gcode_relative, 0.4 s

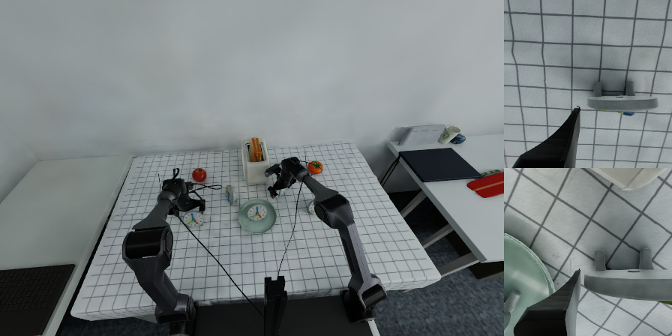R 487 -107 36, 11 10 -99, 57 -82 -2, 99. L 358 312 96, 10 1 -100, 6 -100 0, 98. Camera -112 53 874, 67 -2 -74, -6 -100 -2

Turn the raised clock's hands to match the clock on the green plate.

T1 G91 G1 X-0.5 Y0.4 Z-0.5 A0.0 B0.0 C0.0 S99.8
T2 G91 G1 X-1.4 Y-0.4 Z-1.4 A0.0 B0.0 C0.0 S99.8
